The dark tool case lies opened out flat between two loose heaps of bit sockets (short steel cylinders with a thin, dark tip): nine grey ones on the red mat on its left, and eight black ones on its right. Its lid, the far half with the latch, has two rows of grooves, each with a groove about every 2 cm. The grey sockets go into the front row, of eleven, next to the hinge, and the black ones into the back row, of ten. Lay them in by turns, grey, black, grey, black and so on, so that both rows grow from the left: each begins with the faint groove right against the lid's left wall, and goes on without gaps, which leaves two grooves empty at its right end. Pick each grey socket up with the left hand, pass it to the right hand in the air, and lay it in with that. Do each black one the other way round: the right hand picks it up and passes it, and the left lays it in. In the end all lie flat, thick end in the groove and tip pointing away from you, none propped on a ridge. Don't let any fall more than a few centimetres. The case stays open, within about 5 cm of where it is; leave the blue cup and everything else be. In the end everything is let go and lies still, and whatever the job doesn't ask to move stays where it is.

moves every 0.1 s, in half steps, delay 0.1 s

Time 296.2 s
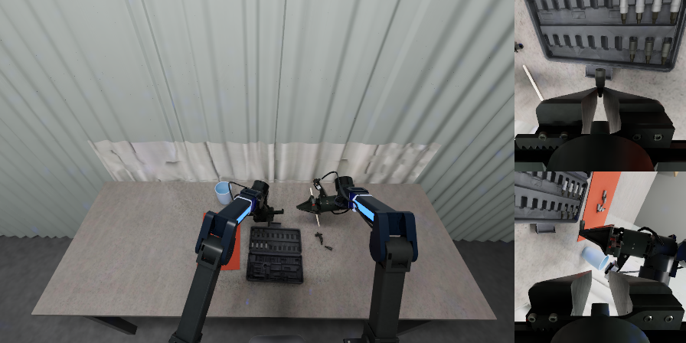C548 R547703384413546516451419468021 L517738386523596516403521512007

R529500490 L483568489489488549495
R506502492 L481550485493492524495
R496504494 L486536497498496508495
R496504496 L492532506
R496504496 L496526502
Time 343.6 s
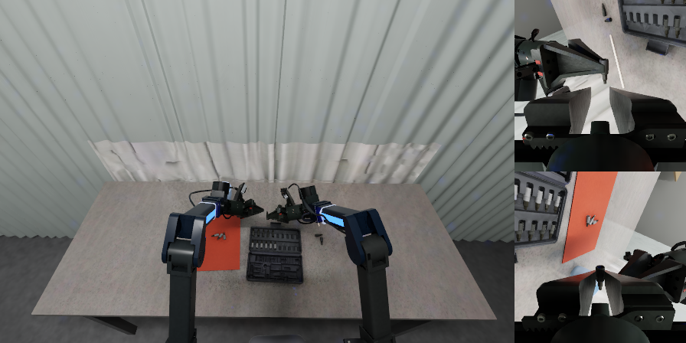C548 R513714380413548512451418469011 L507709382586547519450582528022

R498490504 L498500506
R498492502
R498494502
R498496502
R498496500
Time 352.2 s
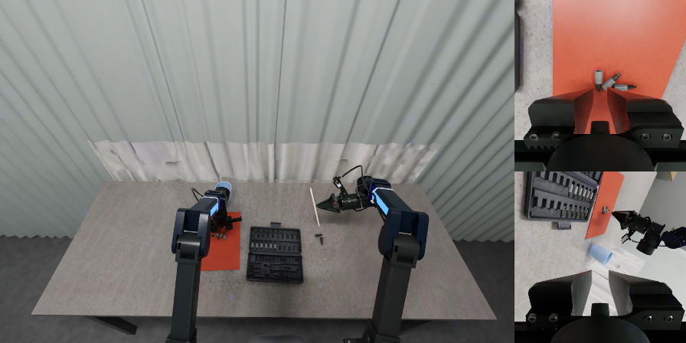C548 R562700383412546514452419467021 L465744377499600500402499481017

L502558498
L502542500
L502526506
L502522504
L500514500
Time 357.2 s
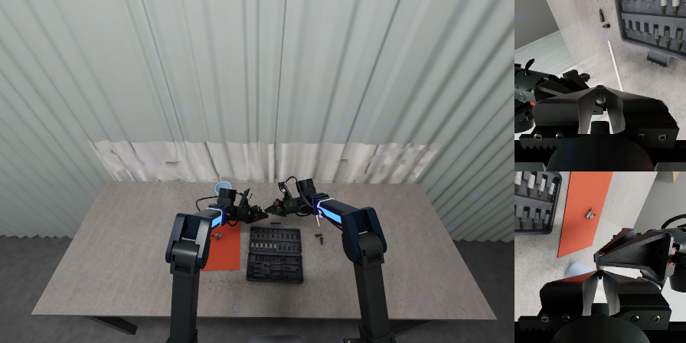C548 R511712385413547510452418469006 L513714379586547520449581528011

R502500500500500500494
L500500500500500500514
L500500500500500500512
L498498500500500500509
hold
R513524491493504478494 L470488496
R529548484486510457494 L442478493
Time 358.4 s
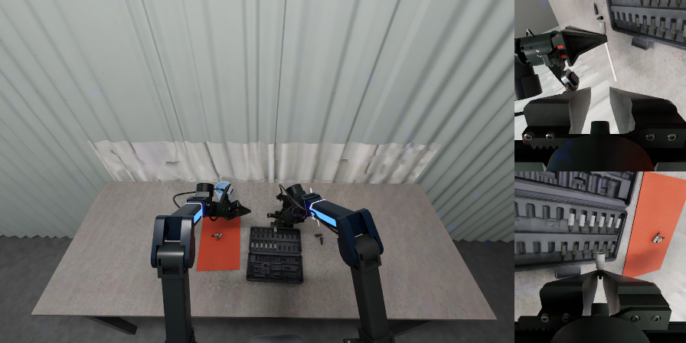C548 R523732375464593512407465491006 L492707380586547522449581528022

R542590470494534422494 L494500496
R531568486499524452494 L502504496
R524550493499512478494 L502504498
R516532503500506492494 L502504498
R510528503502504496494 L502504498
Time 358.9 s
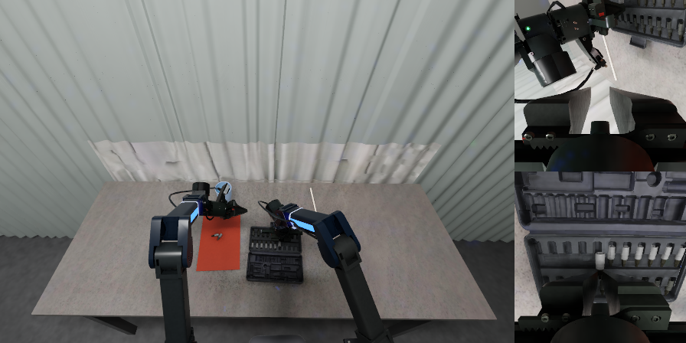C548 R528748370498599511400498503006 L491706380586547521449581529022

R506520500
R504514502
R504512502
R506510500
R506506500
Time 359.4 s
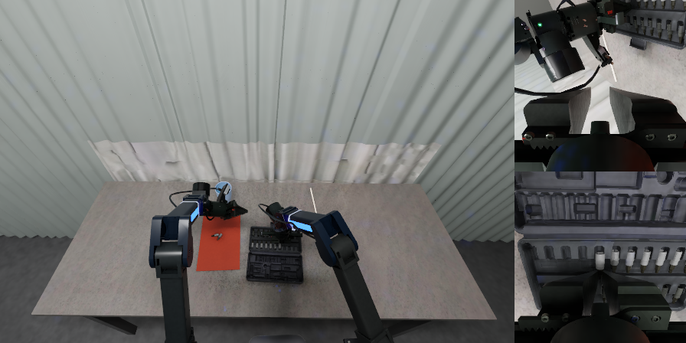C548 R528751370498599511400498503006 L492707380586547521449581528022

R506506500
R506504500
R506504500
R506502500
R506502500
R504500500
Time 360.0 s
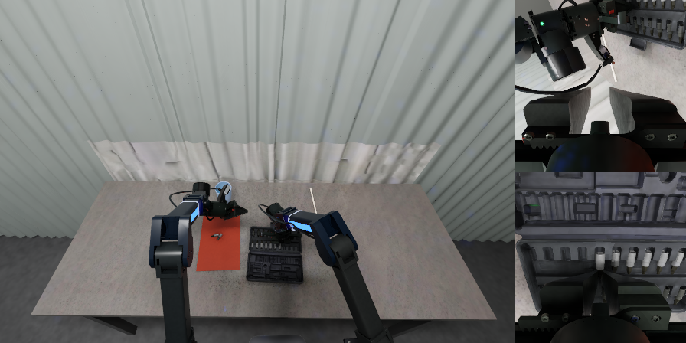C548 R528752371498599511400498504006 L492707380586547521449581528022

hold
hold
hold
hold
R500500498500500498514
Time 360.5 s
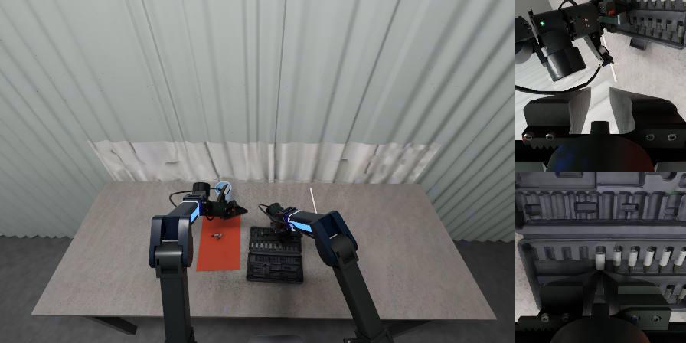C548 R528752371499599512400499504006 L492707380586547521449581528022

R500500498500500500510
R500500498500500500506
R498498500
R498476502
R498456502
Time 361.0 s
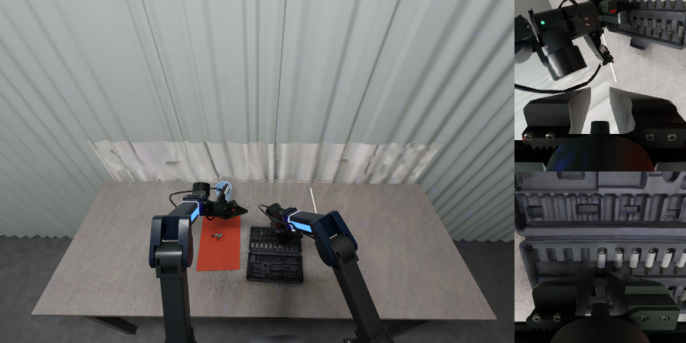C548 R529752370500599511400500505016 L492707380586547521449581528022

R504448502500474498500
R512454503498446494500
R534464502497414488500
R550468505495396488500
R558474507495386488500
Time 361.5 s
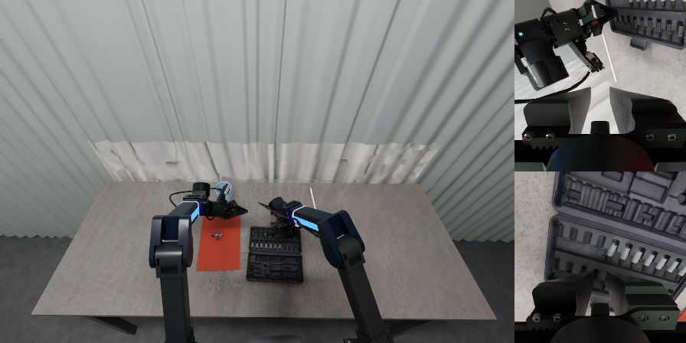C548 R532742371501599510405504469016 L492707380586547521449581528022

R560482505495382488500
R558490503495380490500
R558492503494380492500
R558496505494380494500
R556498505494380494500
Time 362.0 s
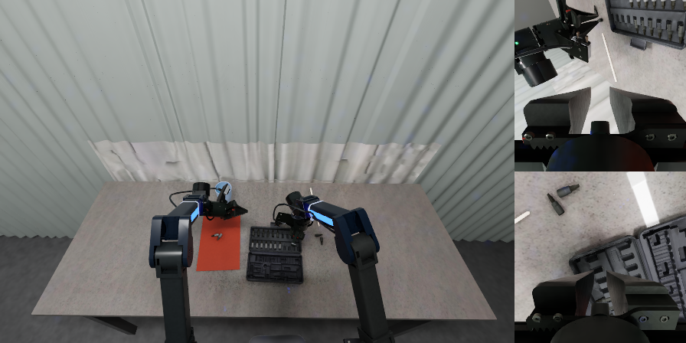C548 R548739374502600507466507406016 L492707380586547521449581528022

R556502503492380496500
R554502503492380496500
R554506503492380498500
R554512501492380498500
R552518499492380500500
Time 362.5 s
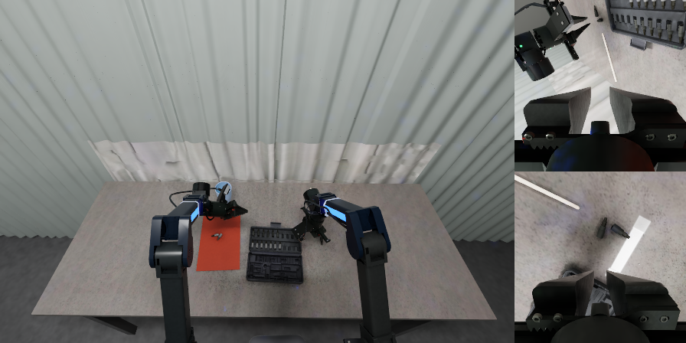C548 R563740376503600505554502416016 L492707380586547521449581528022

R550524499492380500500
R542530498492390502500
R534532498494400502500
R518530499496438504500
R506526498498470504500
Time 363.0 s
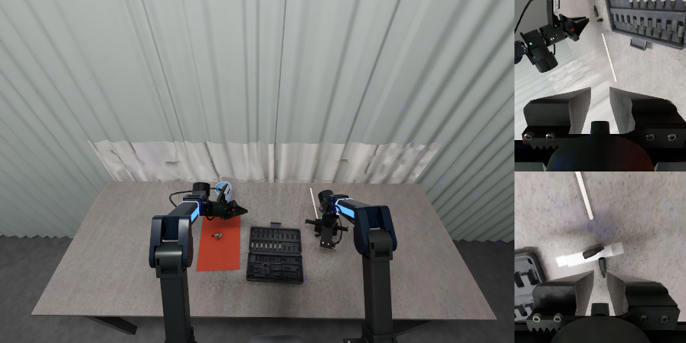C548 R575746377502600502598498481016 L492707380586547521449581528022

R496516496498490504500
R496506494
R496502494
R496502492
R496502492
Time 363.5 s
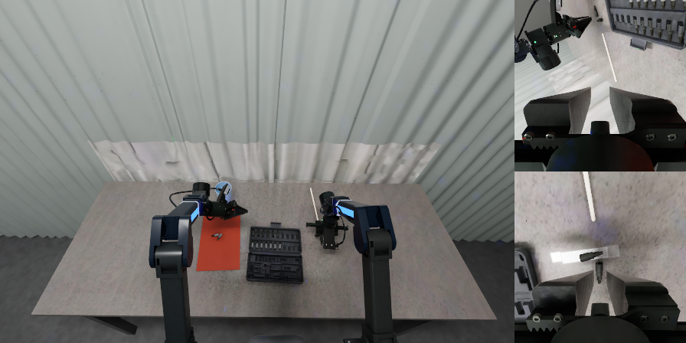C548 R575748377502600502599498489016 L492707380586547521449581528022

R496502494
R496500494
R498500496
hold
hold
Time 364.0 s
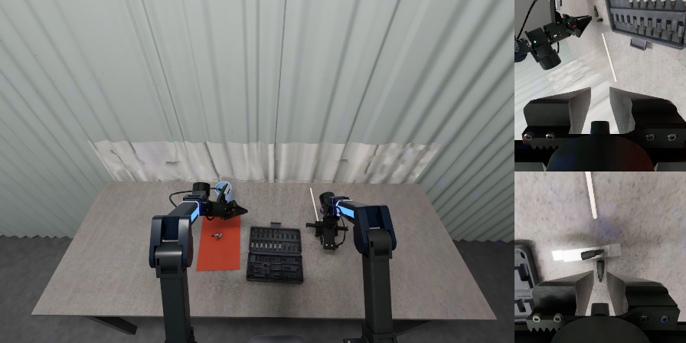C548 R575748377500600501599500489016 L492707380586547521449581528022

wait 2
R500522500
R500544500
R500546500
R500532502
R500514506
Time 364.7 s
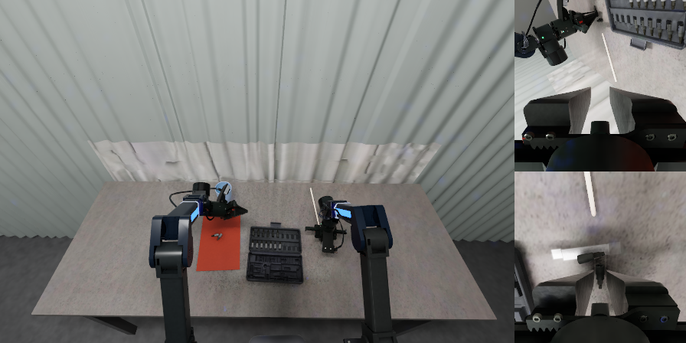C548 R575756376500600500599500489016 L492707380586547521449581528022

R500506504
hold
R500500502
R500500502500500500484
R500500502500500500484
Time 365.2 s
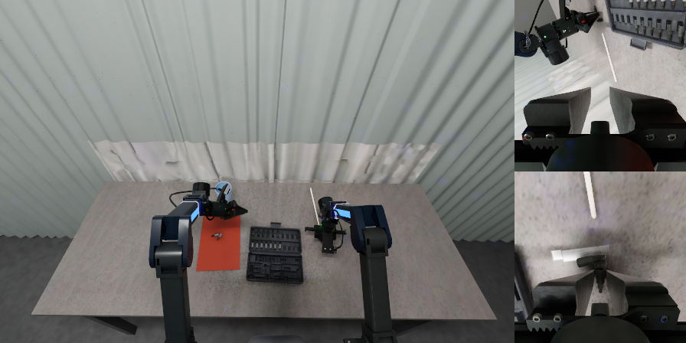C548 R575756376500600500599500489013 L492707380586547521449581528022

R502500500500500500490
R500500498500500500490
R500500498500500500490
R500498500
R500478500
R500456500
R492438502499526510490
R482436503501552520490
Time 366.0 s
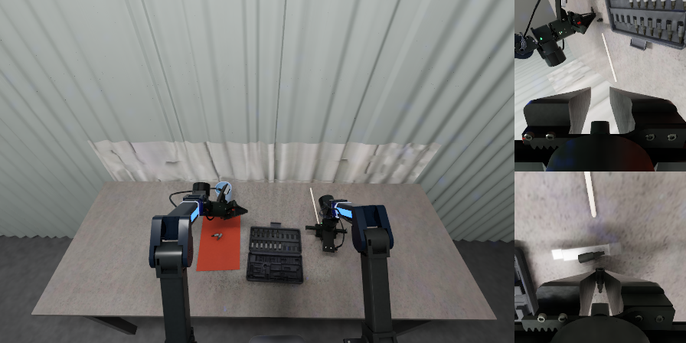C548 R574750376499600500599501485010 L492707380586546521449581528022

R456434501496582534490
R436430502491600544490
R418432501483608549490
R410436505477608551490
R406442503467606550490
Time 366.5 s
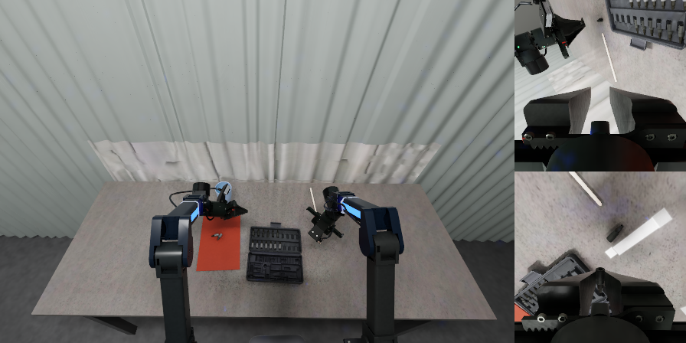C548 R563736377473596504566521428010 L492707380586546521449581528022

R405442507461604552490
R403442508455602554490
R401442510453598555490
R399444510445594557490 L514502503
R399444514439590559490 L528502508
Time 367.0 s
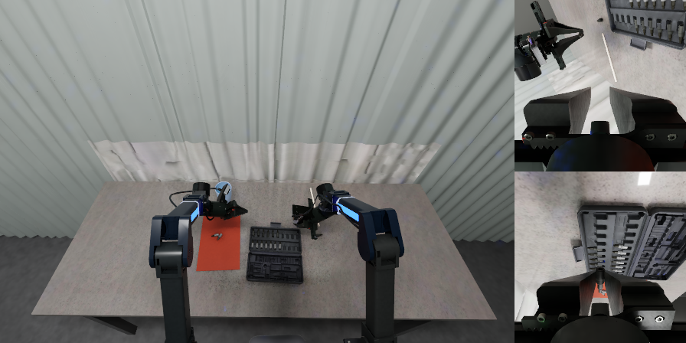C548 R541725377441580507481494402010 L492707380586546521449581529022

R399444514433582558490 L545506511
R399444516429578558490 L551510515
R405448515431566556490 L547510515
R413452515433558552490 L543510515
R431460516447542543490 L531508516
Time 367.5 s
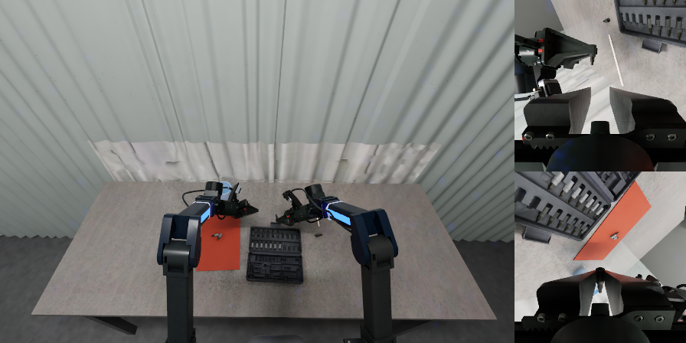C548 R521717378420559510447438442010 L503708381587546519450582529022

R445472515460530534490 L523506513
R469482512479516519490 L509504511
R487486509493506510490 L500504508
R496488508 L496504506
R495488510506500504490 L496502506
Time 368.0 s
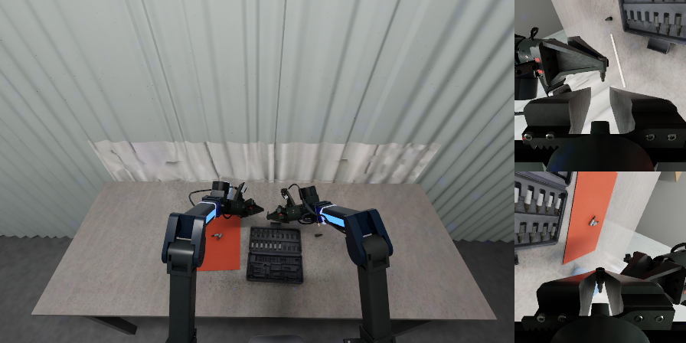C548 R513714379413548512451418470010 L508708383587546519450582529022

R495488510506500502490 L496504506
R496488508506500502490 L496504506
R498492506 L498502504
R498494504
R498496502
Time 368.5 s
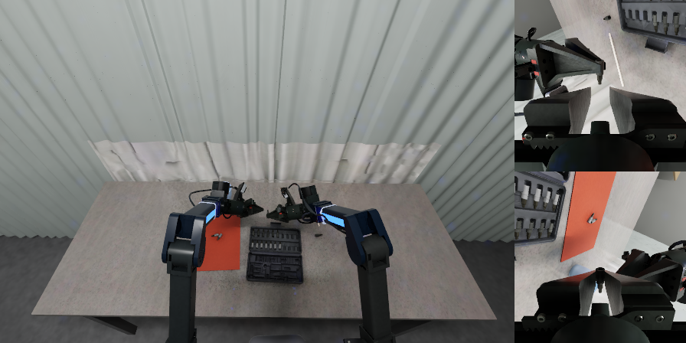C548 R513713380413547513452418468010 L507709383586547520449581529022

hold
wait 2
L524510505498500500500
L545522511496500500500
L544520507
L528512504
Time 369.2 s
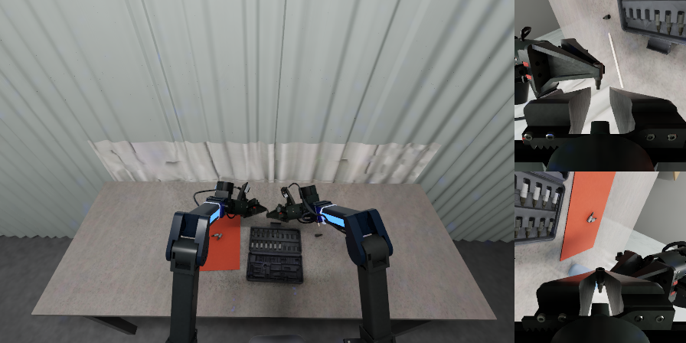C548 R513713380413547513452418468010 L512711384586547519449582527022

L508502504
hold
L498500500500500500478
L498500500500500500478
L498500500500500500491
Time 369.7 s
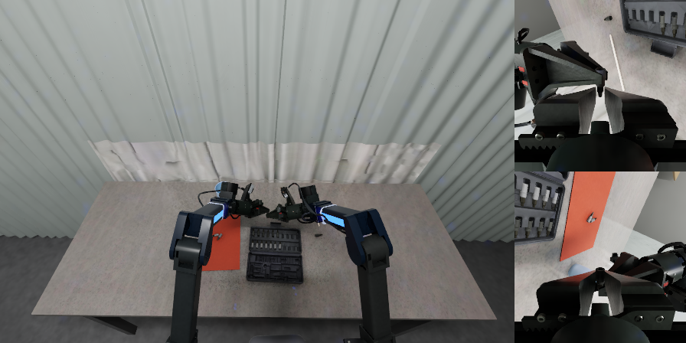C548 R513713380413547513452418468010 L514712385586547519449582527007

L500500500500500500495
L500500500500500500495
L500500500500500500495
R500500500502500500514
R500500500502500500512
R502498500500500500508
R504500498
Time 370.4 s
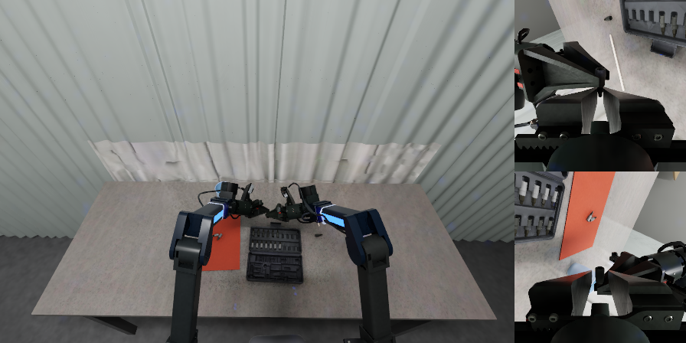C548 R513713380412546514452419467021 L514712385586547519449582527007

R540488496 L504526498495498518495
R576476498 L508554496490496535495
R618470503 L534578494485494555495
R638472502 L559590491482494567495
R646472500 L567594492482492571495
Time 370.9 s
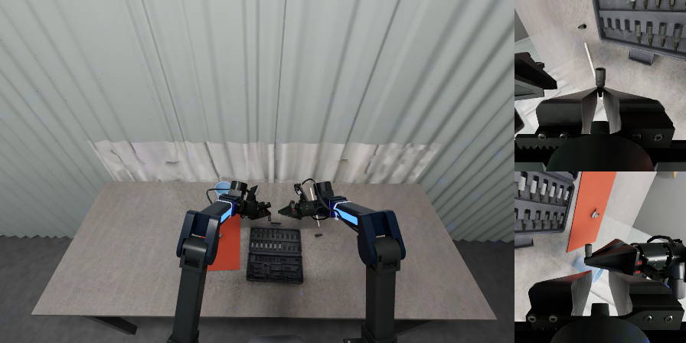C548 R532707382412546515452418468021 L520724385567572518426564520007

R644470500 L561594491480488573495
R630476495 L538594494482486569495
R619484491 L523590489482486565495
R589488489496496500500 L505574488488490541495
R565490490 L489560485491492522495
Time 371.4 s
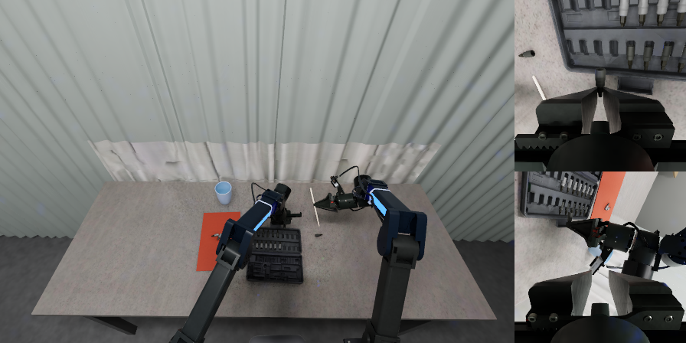C548 R562700384413546516451419468021 L533742385527595513404526513007

R531496492 L490538497496494506495
R507502490 L492526506
R498504492 L496518504
R498504496 L500516500
R498504496 L500514498
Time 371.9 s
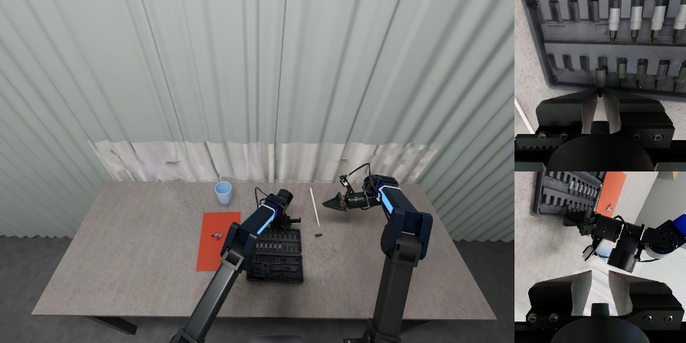C548 R568699384413546515451419467021 L532750384522597511403521509007

R498504496 L498516496
R498502496 L498512496
L498510496
L500508498
L498506498
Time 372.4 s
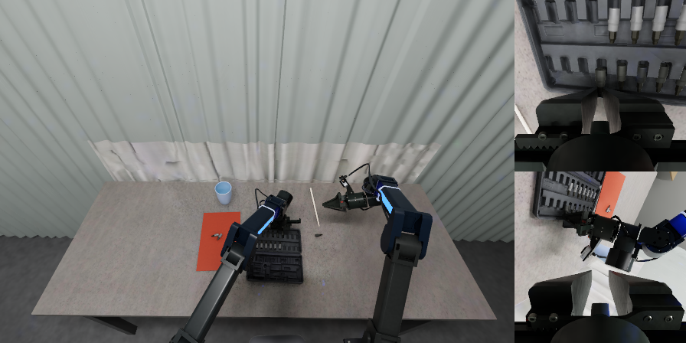C548 R568699383412546514452419467021 L532752384522597511403521509007

L498504496
L498504496
hold
hold
hold
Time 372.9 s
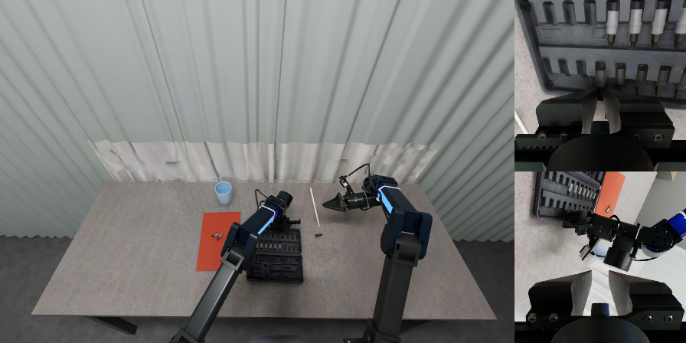C548 R568699383412546514452419468021 L532753384522597510403521509007

L500498500500500500514
L500498500500500500511
L500498500500500500507
hold
L500476500
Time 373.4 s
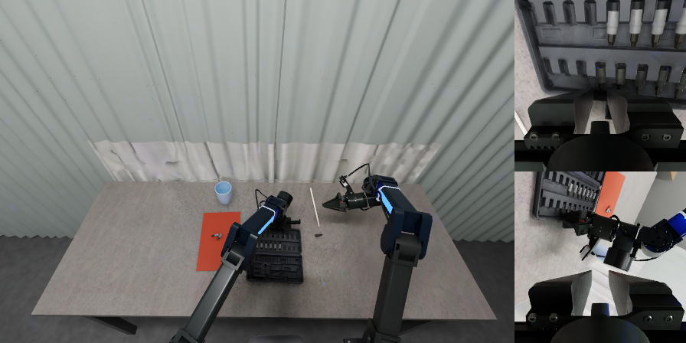C548 R568699383412546514452419468021 L532753384522597510403521509017

L500456500
L484442499494474500500
L468442500488446497500
L432456494480416497500
L402470490474396497500
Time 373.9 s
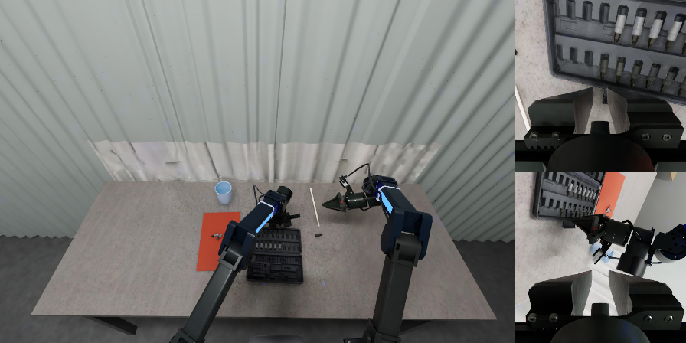C548 R567699383412546514452419468021 L529743383520598509403521487017

L390480494476386499500
L394484496480384499500
L398490492482384499500
L398494492482384499500
L396498494484382501500
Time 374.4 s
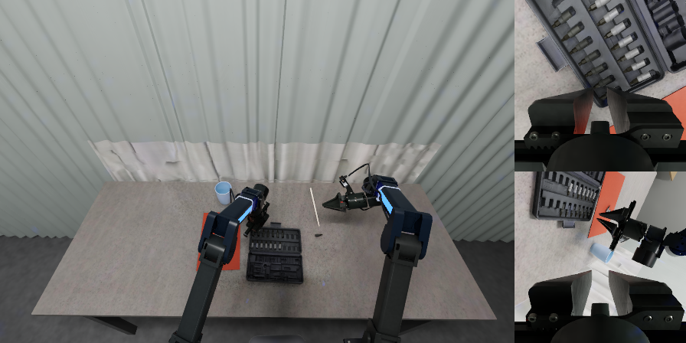C548 R567699383412546514452419468021 L504739380513599505450511414017

L394502490484382503500
L393504488486382503500
L395506488488382503500
L395512488490382505500
L395516488490382507500
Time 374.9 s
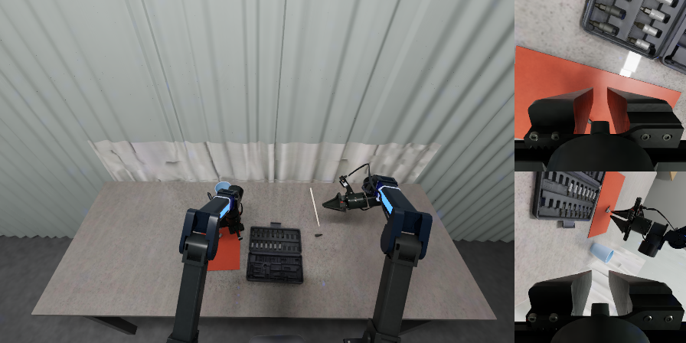C548 R567699383412546514452419468021 L479741379507600502540500408017

L405522487492392508500
L417526487494400506500
L443530489496438504500
L466534492498472502500
L486526491496494500500
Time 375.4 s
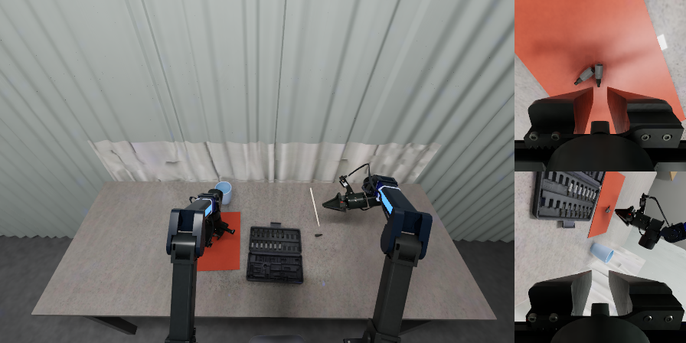C548 R567699383412546514452419468021 L460747378500600501590500457017

L494512492
L498502492
L498502494
L498502494
L498502494
L498502492
L500502494
L500502496
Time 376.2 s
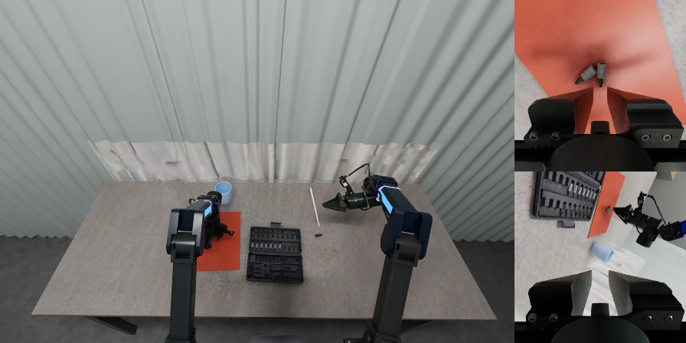C548 R567699383412546514452419468021 L459748377500600500591500457017

hold
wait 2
L500522498
L500544500
L500544500
L500530502
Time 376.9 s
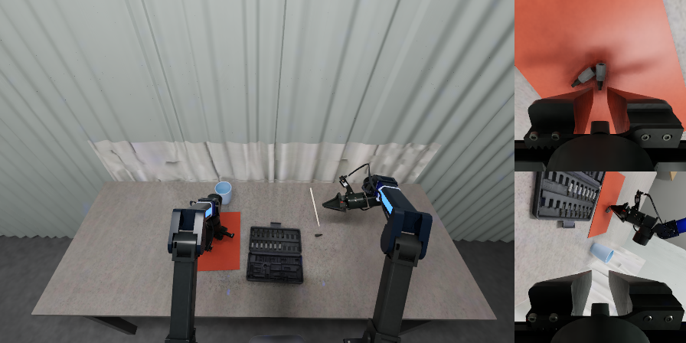C548 R567699383412546514452419468021 L459755376500600498591499458017

L502512506
L502506506
hold
L500500502
L500500502502500500484
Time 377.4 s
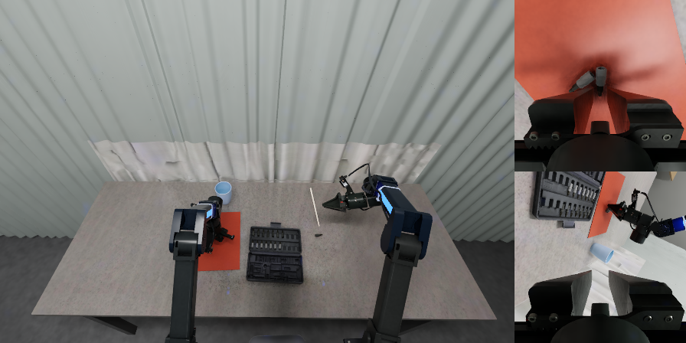C548 R567699383412546514452419468021 L459756377500600499591499458017

L500500502502500500484
L502498500502500500495
L500498500500500500495
L502500500500500500495
hold
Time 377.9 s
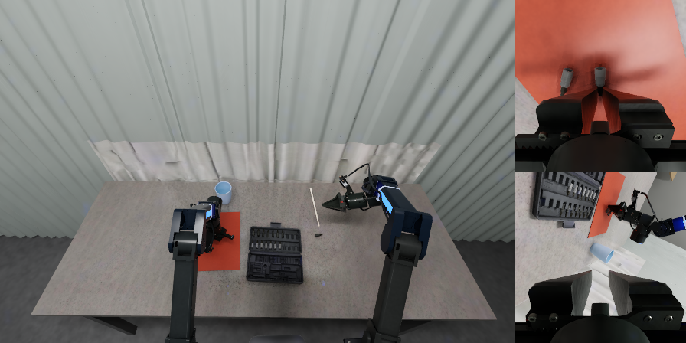C548 R567699383412546514452419468021 L458756377500600500591500458007

hold
L500478500
L500456500
L506442502504524492495
L512440505507548484495
L530438506513576477495
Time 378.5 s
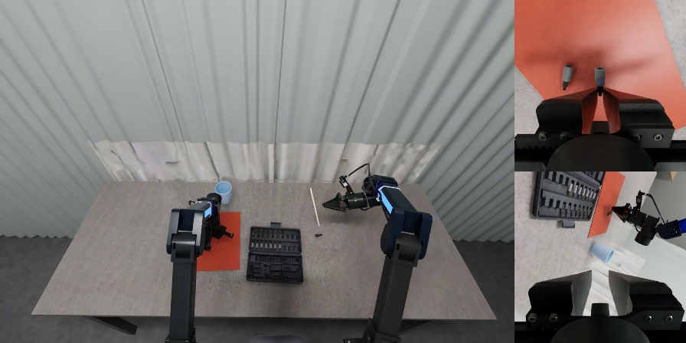C548 R567699383412546514452419468021 L460749377503600501586497450007

L540434506520592471495
L553434511528600470495
L559438511534602472495
L563442512540602474495
L567444512546600475495
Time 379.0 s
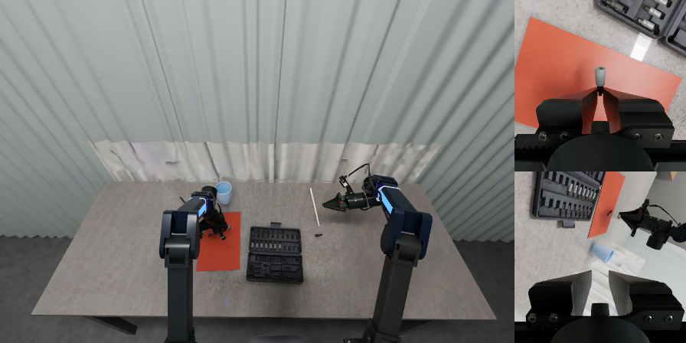C548 R567699383412546514452419468021 L472734378532594507524499403007

L569444514554596475495
L569444518560592475495
R468508498 L571446522567588478495
R434514496 L571448522571586478495
R396518498 L573448522577582480495
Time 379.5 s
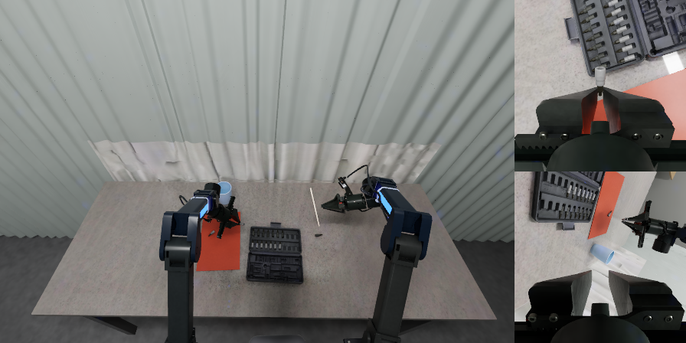C548 R564701382412546513452418469021 L487725379556582512465536413007

R378520499 L573446522581578481495
R374522503 L575446524589574481495
R376524505 L577446524593570479495
R389522508504506498500 L571450524591560483495
R397518510504506498500 L567454524587552485495
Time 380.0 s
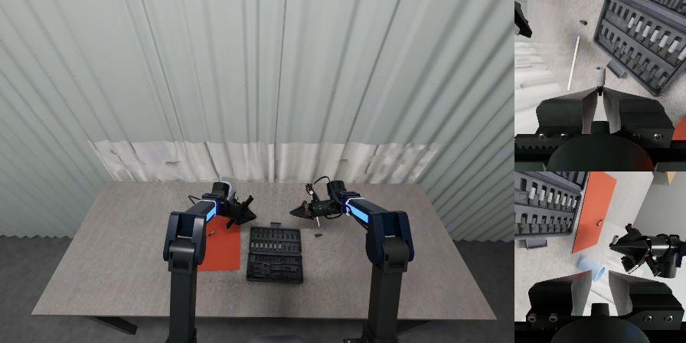C548 R533707378412546511453418468021 L503717381576562517441578479007

R423512512504506498500 L551462521571540488495
R441510511504506500500 L541468518559530489495
R475510511502506498500 L521482513535516492495
R493506512 L510488509518508495495
R503504512 L504488506510504497495
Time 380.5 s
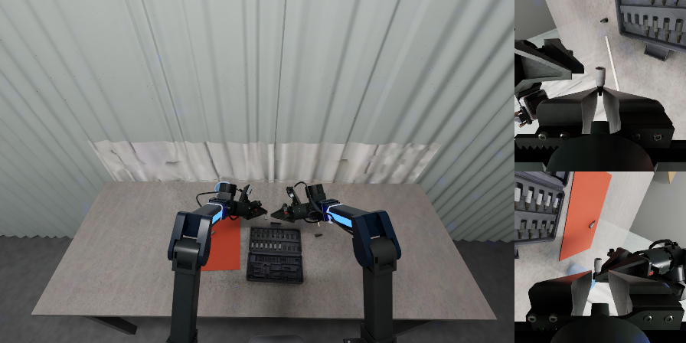C548 R518710378412546511453418468021 L512713384585549520447582524007

R503502512 L502490506508502498495
R503502512 L502490506508502498495
R503502510 L502490506508502496495
R504500508 L502490506506502498495
R504500506 L500494504
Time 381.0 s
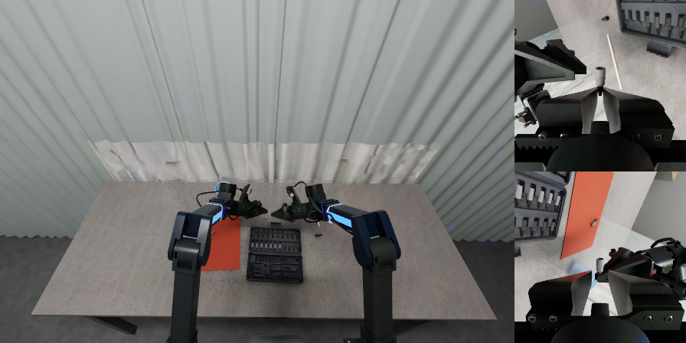C548 R518710379412546513452418468021 L513713384586548520448581527007

L500496502
hold
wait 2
R478510501506502502500
R454522503510504503500
R458520504506504502500
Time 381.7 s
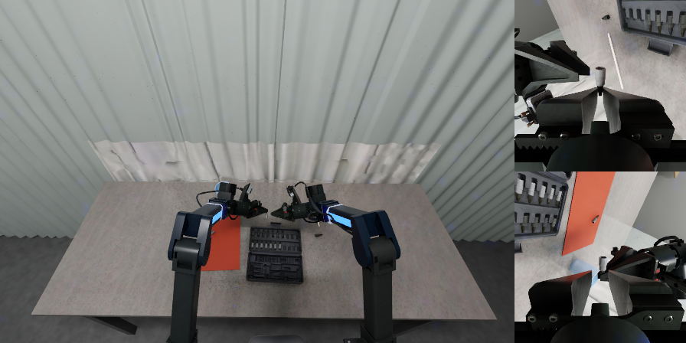C548 R517711380412546516452419467021 L513712384586547521449581528007

R472510502
R494502504
hold
R500500500500500500478
R500500500500500500478
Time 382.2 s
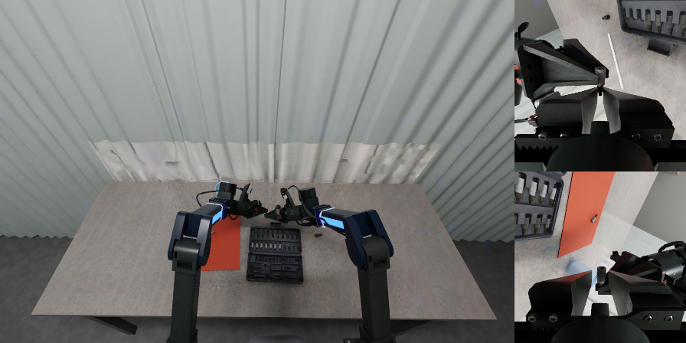C548 R512713380412545517452419465016 L513712384586547521448581528007

R500500498500500498489
R502502500500500498489
R500502500500500498489
hold
L500498500500500498517
L500498500500500498517
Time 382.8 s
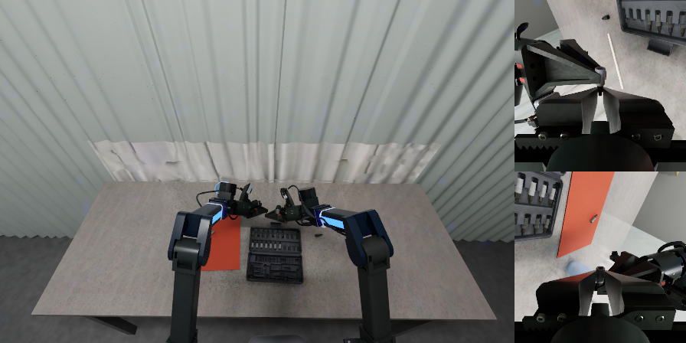C548 R512713380412545517452419465011 L513712384586547521448581528008

L498498500500500500512
R498496498
R515520489493504482490 L474492495
R533542482484508459490 L455482489
R556566467476518433490 L435482482
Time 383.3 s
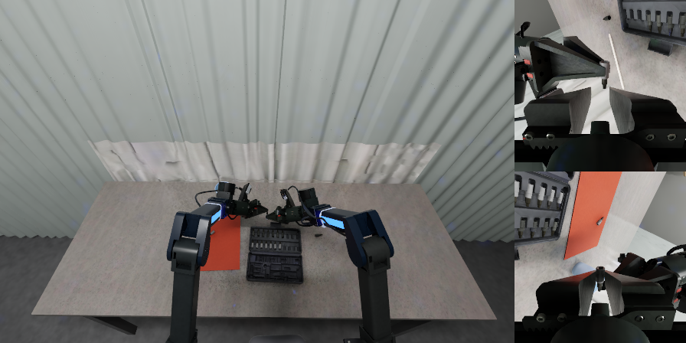C548 R514717379419556517441425471011 L509710384586547521449581529022

R571578454473524416490 L429488476
R575588448473528408490 L443496477
R573592448477530409490 L459500480
R562590460483532415490 L481502485
R554588467486534421490 L494502492
